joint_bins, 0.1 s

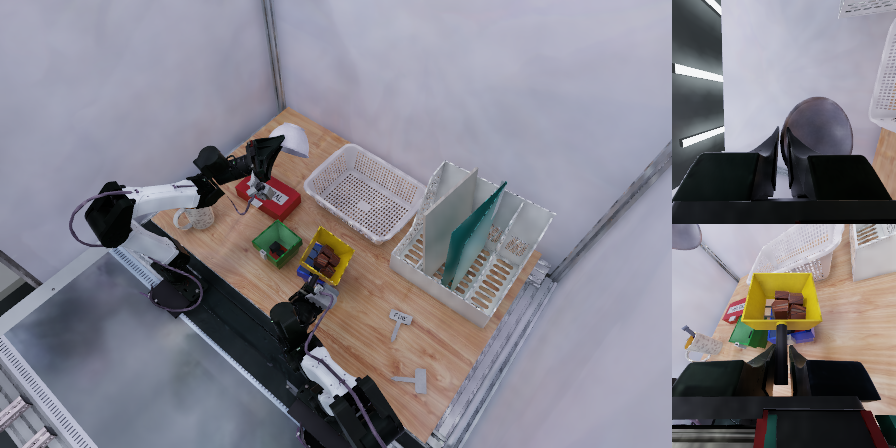R joints 76 55 14 21 54 45, 184 -74 140, 92 34 -21, 21 -85 -48, 17. L joints -11 69 39 47 28 88, 384 184 372, 74 -62 25, 26 -8 -96, 6. Camera -169 -454 1235, 43 35 -84, 63 -78 0

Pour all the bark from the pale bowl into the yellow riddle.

131 136 132 127 134 118 0 128 128 128 128 128 128 0
